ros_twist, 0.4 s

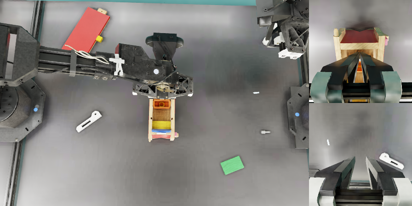R 175 -270 152, -1 21 -98, 100 1 -1, 17. L 48 9 80, 14 0 -99, 0 -100 0, 0. Camera -173 14 812, 25 2 -97, 3 -100 -1

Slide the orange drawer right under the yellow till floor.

right_twist: {linear: {x: 0.000, y: 0.000, z: 0.000}, angular: {x: 0.00, y: 0.00, z: 0.00}}
right_gripper: {position: 0.018}
left_twist: {linear: {x: -0.042, y: 0.000, z: -0.021}, angular: {x: 0.00, y: 0.18, z: 0.01}}
left_gripper: {position: 0.000}
